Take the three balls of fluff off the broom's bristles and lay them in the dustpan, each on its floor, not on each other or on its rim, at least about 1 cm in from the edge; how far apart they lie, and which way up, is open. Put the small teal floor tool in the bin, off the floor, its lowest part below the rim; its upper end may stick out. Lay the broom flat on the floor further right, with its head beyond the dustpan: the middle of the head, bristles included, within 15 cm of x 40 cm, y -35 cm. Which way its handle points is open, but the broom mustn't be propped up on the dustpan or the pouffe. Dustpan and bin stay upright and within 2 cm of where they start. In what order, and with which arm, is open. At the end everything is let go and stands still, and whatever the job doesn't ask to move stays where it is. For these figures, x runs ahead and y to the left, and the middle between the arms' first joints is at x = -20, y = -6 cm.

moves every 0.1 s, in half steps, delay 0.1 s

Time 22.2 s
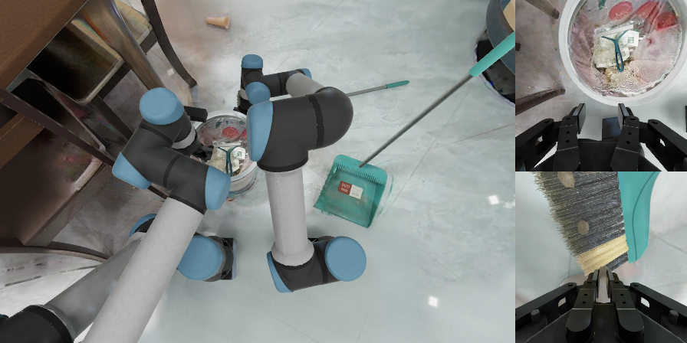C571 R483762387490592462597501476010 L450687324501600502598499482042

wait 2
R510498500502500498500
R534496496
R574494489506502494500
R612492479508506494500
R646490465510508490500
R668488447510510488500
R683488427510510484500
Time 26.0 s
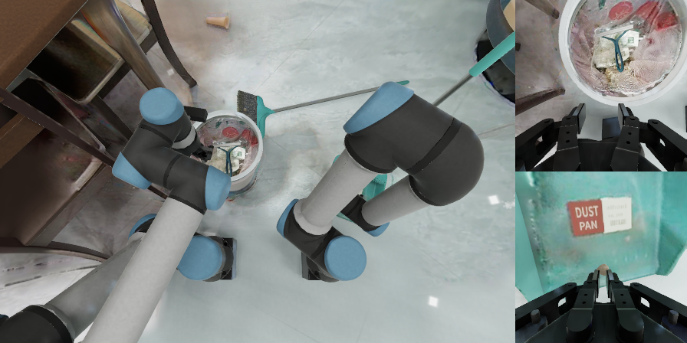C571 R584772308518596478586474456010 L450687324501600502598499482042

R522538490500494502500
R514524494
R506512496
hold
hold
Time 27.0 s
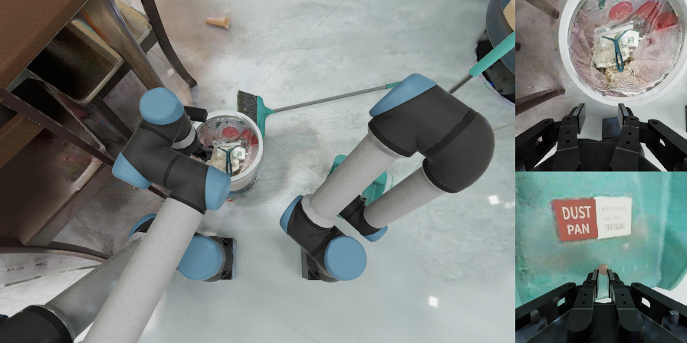C571 R586777307518596479587475458025 L450687324501600502598499482042

hold
hold
hold
hold
R496496504
R484486510502500502500
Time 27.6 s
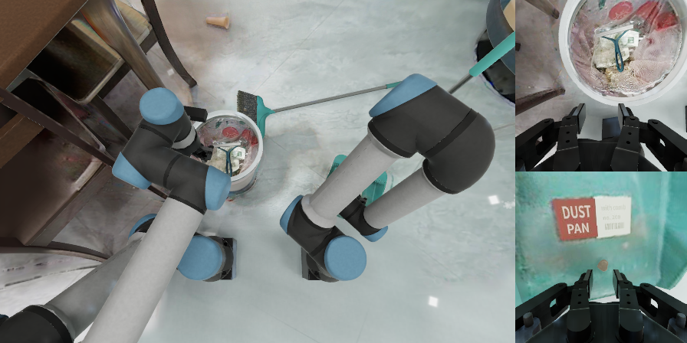C571 R586777307518596479587475458028 L450687324501600502598499482042

R466470518
R448454522504502504500
R432444521504504502500
R424440513504504504500
R420442505502504504500
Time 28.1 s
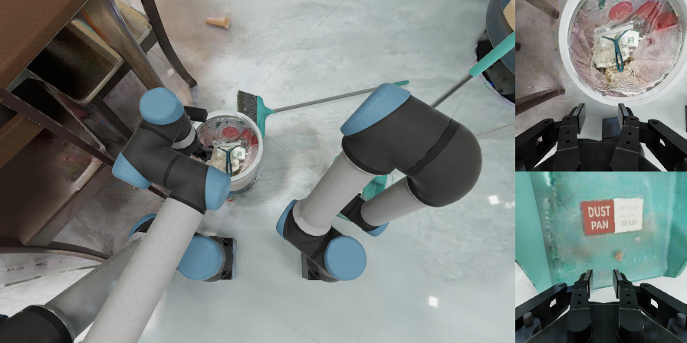C571 R575767311515597481587478456028 L450687324501600502598499482042

R426446497
R438458492500504502500
R460472492
R482488494
R496496498
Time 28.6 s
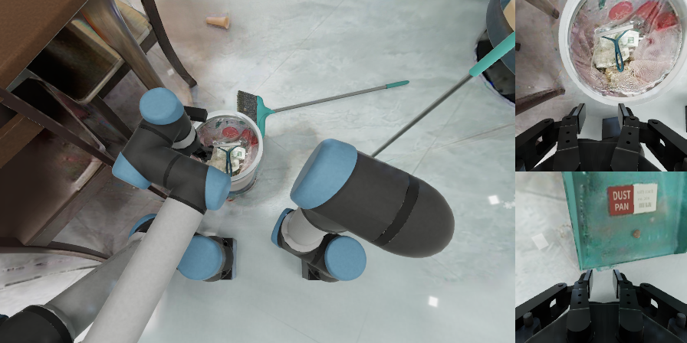C571 R563759310513597481586479454028 L450687324501600502598499482042

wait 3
R498500508
R496500530502498504500
R494500564502494506500
R487500600504492510500
R477500630502490510500
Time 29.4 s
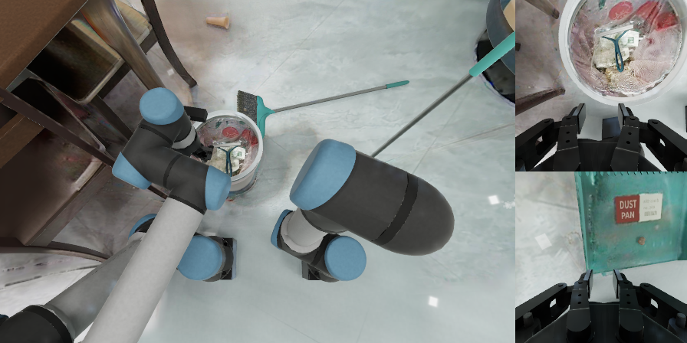C571 R562758319511598482588483456028 L450687324501600502598499482042

R459500654504490512500
R439500672502486514500
R413502685502486516500
R389504687500486518500
R365506683500486518500
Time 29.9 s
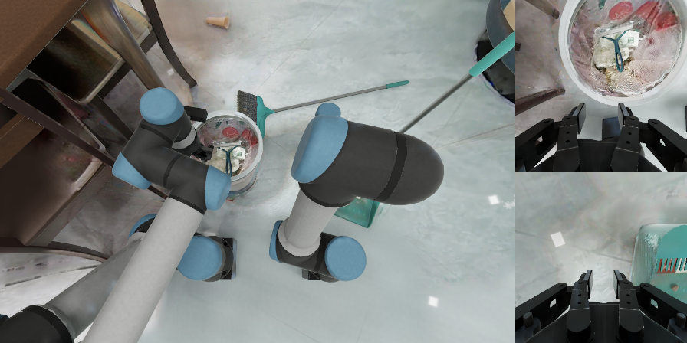C571 R547758358501599485593494465028 L450687324501600502598499482042

R345508669498484518500
R327510653496484518500
R315510631494486516500
R313510609494488516500
R321510585494488514500
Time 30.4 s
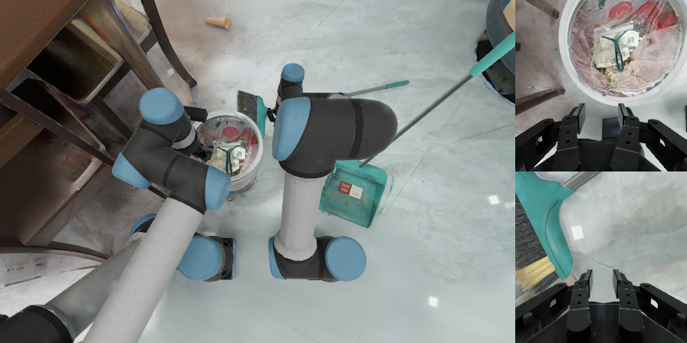C571 R509759391490598482597506475028 L450687324501600502598499482042

R336512561494490512500
R360510543494492508500
R392510525494494506500
R432508513496496504500
R468508504
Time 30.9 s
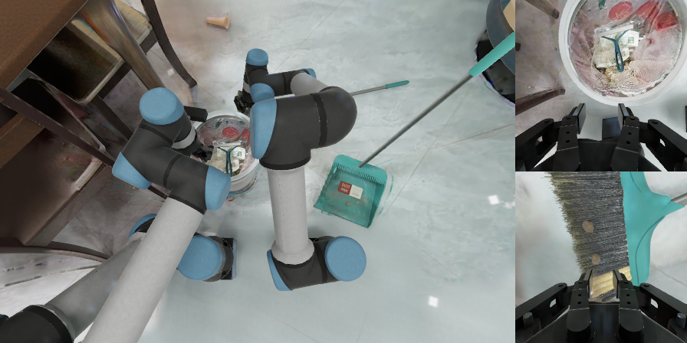C571 R480761401484596478597512481028 L450687324501600502598499482042

R492506500
R500504500
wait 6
R500514500
R500526500
R500534500500498500500
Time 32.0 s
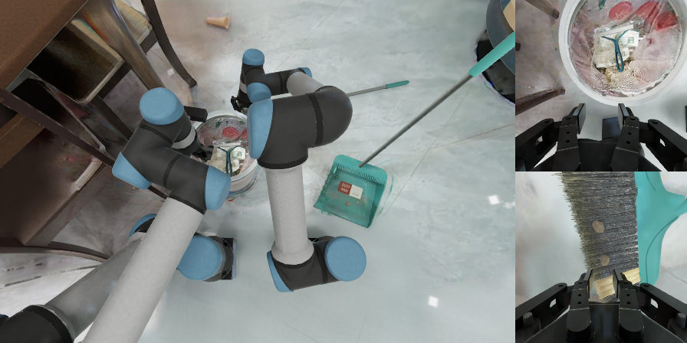C571 R479763401484596478597512481028 L450687324501600502598499482042

R500530498
R500528498
R500526498
R500522498500498500500
R500516498
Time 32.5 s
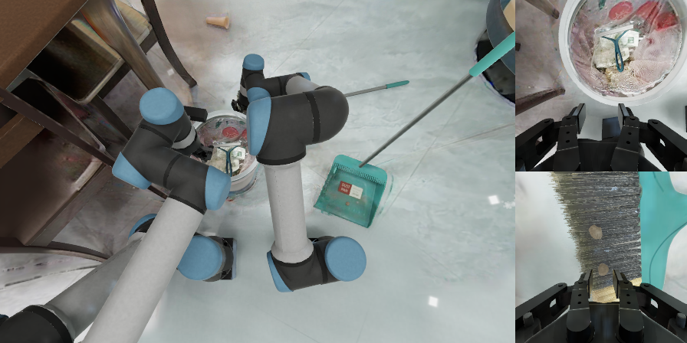C571 R479769401484596478598512482028 L450687324501600502598499482042

R500510498
R500506498
hold
R500502498500500500483
R500502498500500500483
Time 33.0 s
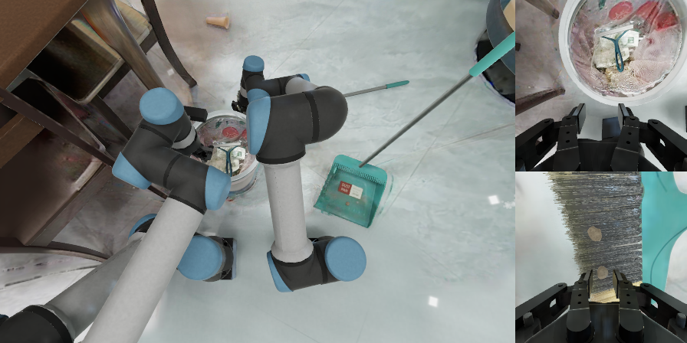C571 R480770401484596477598512483026 L450687324501600502598499482042

R500502498500500500484
hold
R502490496500498494500
R504478494500498488500
R506466494500496484500
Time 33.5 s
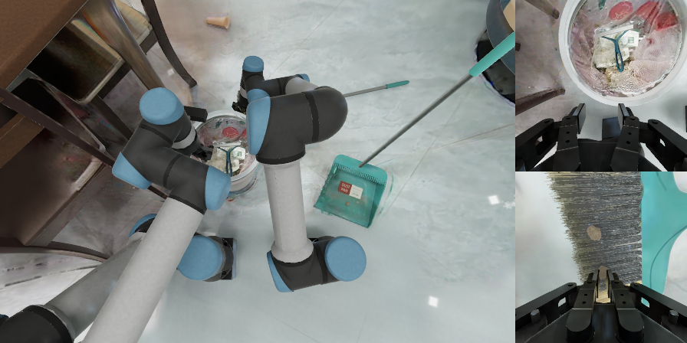C571 R480769400487596477598509483010 L450687324501600502598499482042

R508462496502498486500
R508460498502498486500
R504470500502498490500
R500480502
R498488502
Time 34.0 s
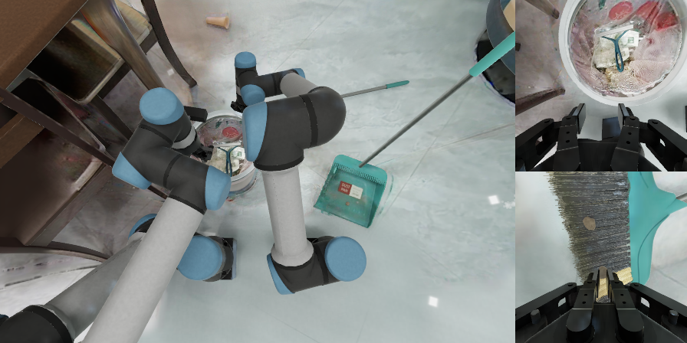C571 R481764399497597477599500485010 L450687324501600502598499482042

R498490504
R498490504
R498492504
R500492502
R500494502
R500496502
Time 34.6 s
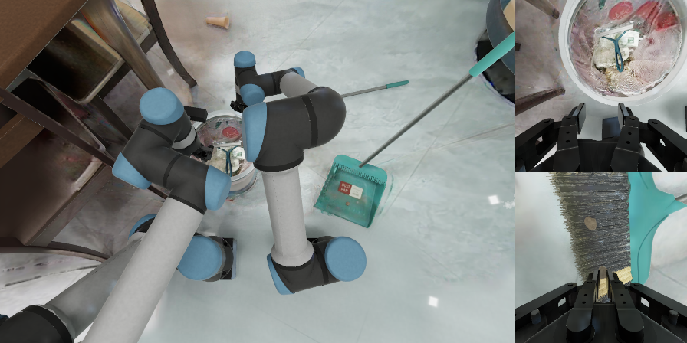C571 R481763399497597477599500485010 L450687324501600502598499482042

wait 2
R510498500
R540494494502502498500
R582488485504502496500
R626482471504504494500
R660478455504502492500
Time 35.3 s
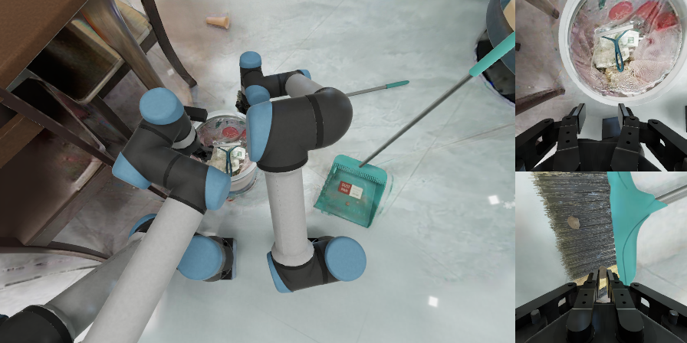C571 R493761397498598479599498484010 L450687324501600502598499482042

R685476431504504490500
R699476406504504488500
R703476382502506486500
R695478359500504486500
R681480337500504486500
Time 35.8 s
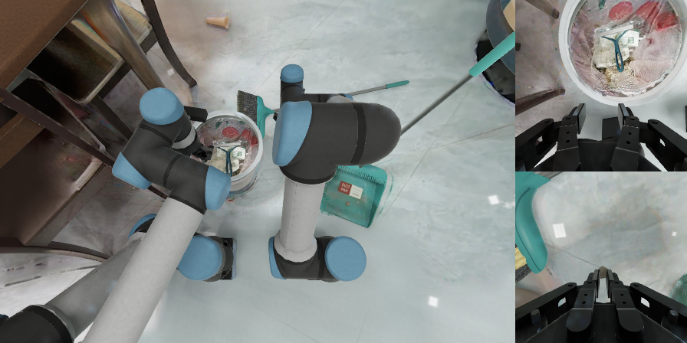C571 R536756375507598481598489481010 L450687324501600502598499482042

R659484321498504486500
R633488315496506486500
R607494315494506486500
R581496325494506488500
R557500342494504490500
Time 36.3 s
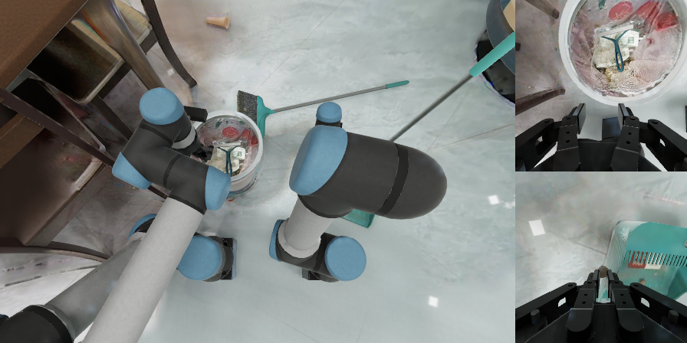C571 R564753335517596477595478478010 L450687324501600502598499482042

R535502368494504492500
R521504398496504494500
R512502436
R504502470
R500500492
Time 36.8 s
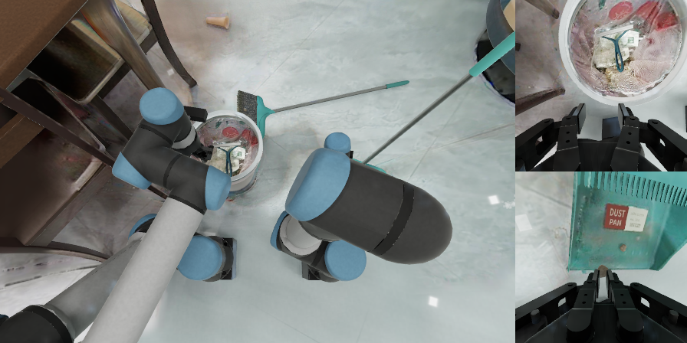C571 R569754314520595474594474476010 L450687324501600502598499482042

hold
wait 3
R504508498498498502500
R512526500496496502500
R524552500496492504500
R532572496494490504500
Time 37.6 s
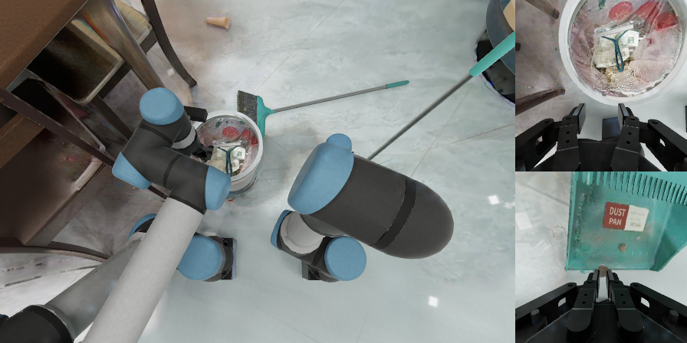C571 R571757314520594473594474479010 L450687324501600502598499482042

R536584488494488504500
R534584480492488504500
R528580476494490506500
R520564476494492506500
R510542480496494504500
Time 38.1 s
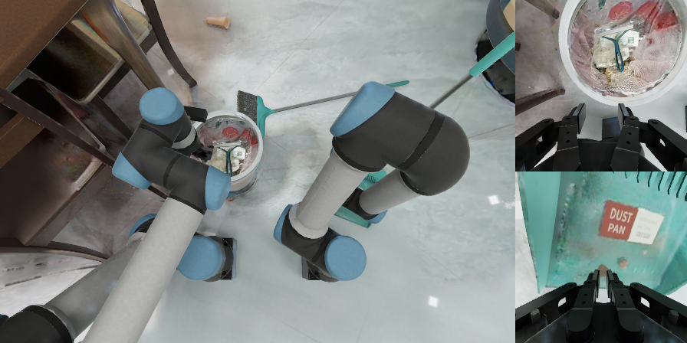C571 R578775311519594471597477488010 L450687324501600502598499482042

R504518488
R500506494
hold
hold
hold
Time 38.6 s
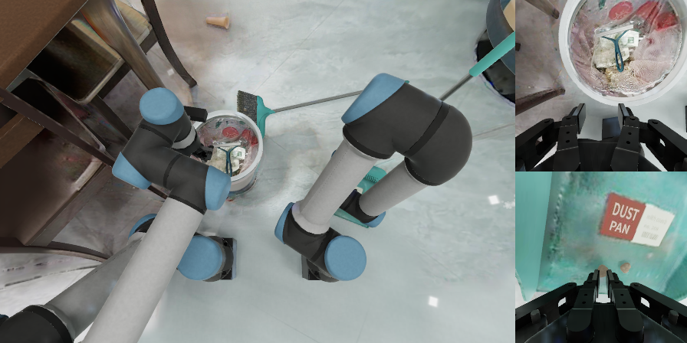C571 R579777310519594471597478490010 L450687324501600502598499482042

hold
R500498500500500500517
R500496500500500500517
R500496500500500500516
hold
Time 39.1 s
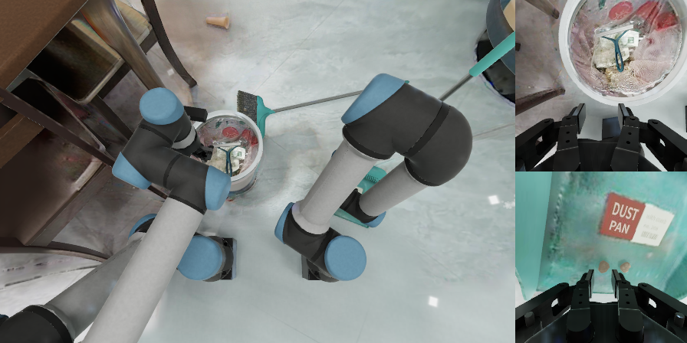C571 R579777310519594470597478490027 L450687324501600502598499482042

hold
hold
R496494504
R490478512504500500500
R478456522506500500500
R468436528510500500500
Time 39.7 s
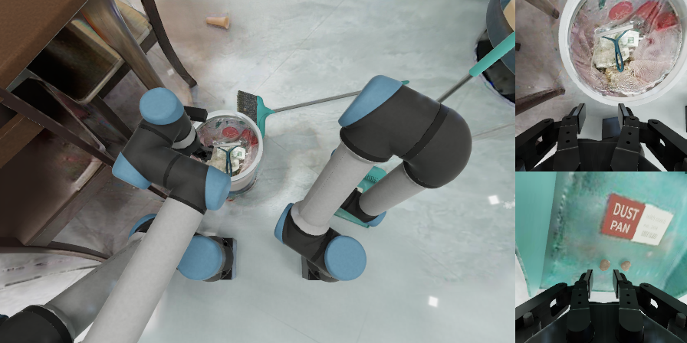C571 R577774311518594472597478489027 L450687324501600502598499482042

R456424528510500500500
R450420524512500500500
R450426518510500500500
R456438512508500500500
R470460506
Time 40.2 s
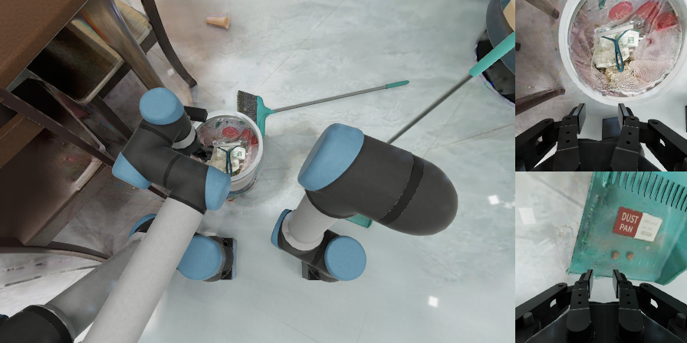C571 R567757315518596478597479488027 L450687324501600502598499482042

R486480504
R496496504
R500498504
R500498504
R500498504
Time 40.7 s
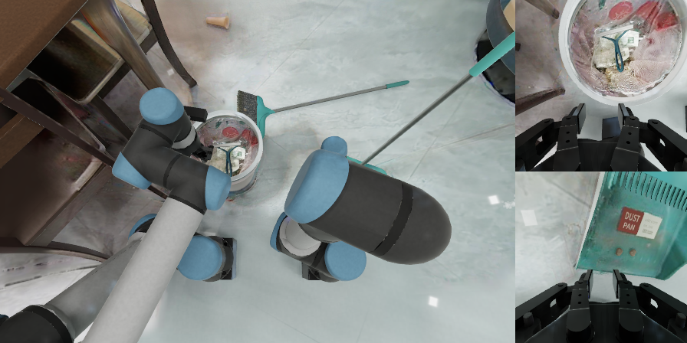C571 R565755315518596479597479488027 L450687324501600502598499482042

hold
hold
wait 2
R500500510
R496498534504500502500
R493498570506500504500
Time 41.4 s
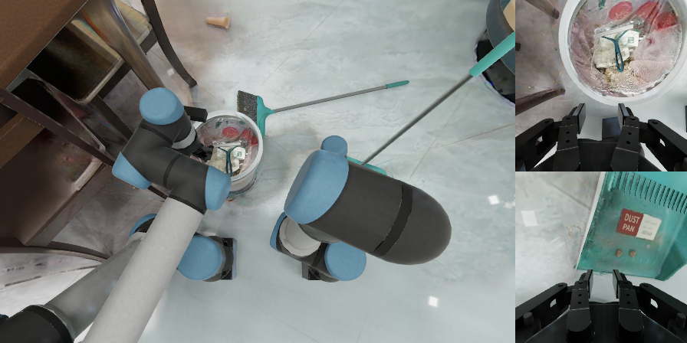C571 R565755317518596480597479487027 L450687324501600502598499482042

R483496606508500506500
R471498638508500508500
R453498664508502510500
R433502683508502512500
R409504695508502514500
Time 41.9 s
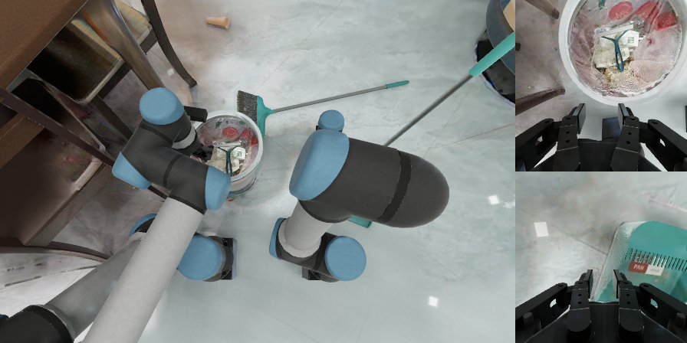C571 R558754349512598486598486485027 L450687324501600502598499482042

R385508697506502516500
R361512695506502518500
R341516683504502518500
R325520665502502518500
R315522641498502516500
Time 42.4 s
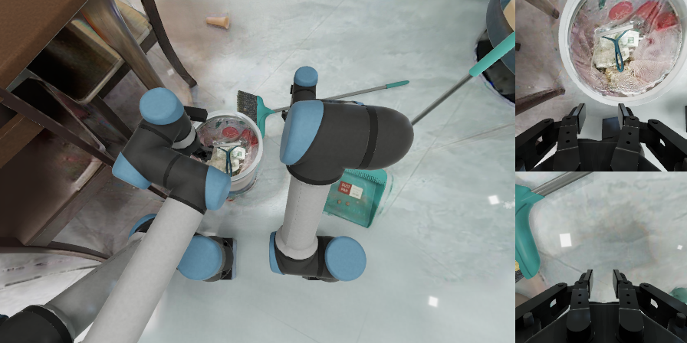C571 R527756392498600491599500484027 L450687324501600502598499482042

R311524617498502516500
R319524593498502514500
R337524571496502512500
R360522549496500510500
R392518531496500506500
